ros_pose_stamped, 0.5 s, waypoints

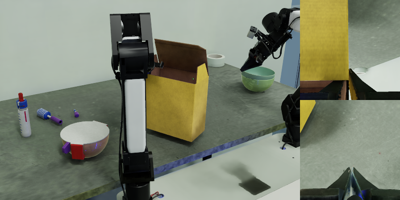R 232 -274 200, 50 41 -76, 65 -76 1, 0. L 335 62 215, 32 -66 -68, 90 44 0, 3. Camera -640 667 592, 78 -49 -38, -53 -85 0
right_pose: {position: {x: 0.2321, y: -0.2743, z: 0.2003}, orientation: {x: -0.881, y: -0.324, z: -0.325, w: 0.114}}
right_gripper: {position: 0.0000}
left_pose: {position: {x: 0.3351, y: 0.0616, z: 0.2151}, orientation: {x: 0.486, y: 0.778, z: -0.210, w: 0.339}}
left_gripper: {position: 0.0025}

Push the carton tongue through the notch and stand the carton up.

right_pose: {position: {x: 0.2264, y: -0.2625, z: 0.2045}, orientation: {x: -0.879, y: -0.315, z: -0.339, w: 0.115}}
left_pose: {position: {x: 0.3364, y: 0.0626, z: 0.2078}, orientation: {x: 0.481, y: 0.781, z: -0.208, w: 0.339}}
left_gripper: {position: 0.0000}
